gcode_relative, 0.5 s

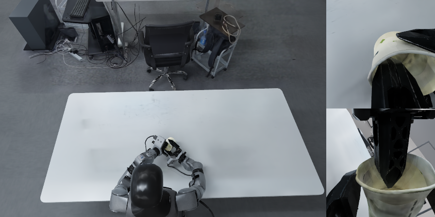R 334 -69 91, 67 72 17, 23 -42 88, 65. L 342 -70 88, 65 -60 -47, -61 -78 13, 0. Camera -105 -48 1196, 53 0 -85, -1 -100 -1

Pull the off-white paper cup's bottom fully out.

T1 G91 G1 X-0.4 Y-0.3 Z-0.9 A0.1 B0.1 C0.1 S61.3
T2 G91 G1 X11.9 Y-13.5 Z-9.8 A-0.3 B0.1 C-0.1 S0.0
